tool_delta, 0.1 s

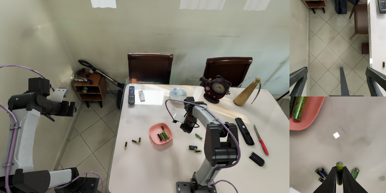R 258 808 410, 1 100 0, 56 -1 83, 9. L -389 580 402, 1 88 48, 100 2 -5, 90. Camera 885, 0 76 64, 100 0 0

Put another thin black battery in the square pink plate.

R530490490500501518495 L500500500
